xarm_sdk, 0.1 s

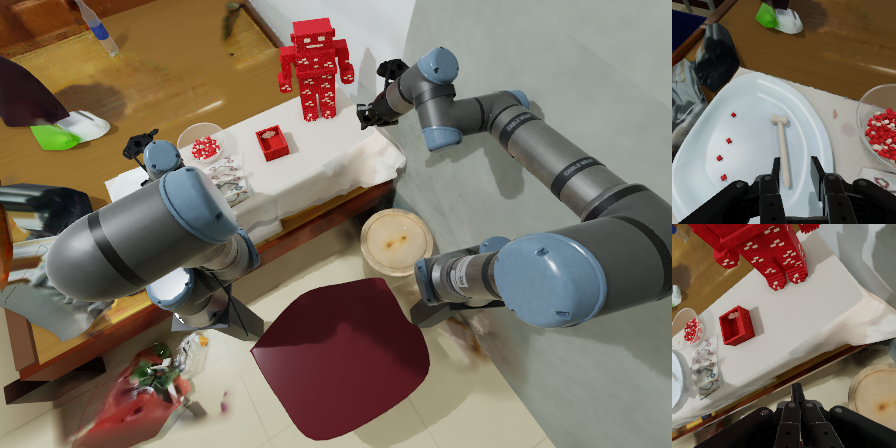R 403 -103 268, 31 40 -87, 2 -91 -41, 0. L 369 517 130, 39 43 -82, 74 -67 0, 33. Camera -237 20 1007, 42 -3 -91, -7 -100 0
right.set_servo_cartesian([402.9, -102.8, 268.1, -154.6, -16.7, -6.6])
right.set_gripper_position(0)
left.set_servo_cartesian([369.0, 516.6, 130.1, -179.7, -35.3, 47.7])
left.set_gripper_position(316)

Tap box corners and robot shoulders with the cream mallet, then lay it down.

right.set_servo_cartesian([413.6, -86.3, 257.5, -153.0, -15.6, -6.7])
left.set_servo_cartesian([368.1, 519.4, 107.9, -179.7, -35.5, 50.3])
left.set_gripper_position(313)
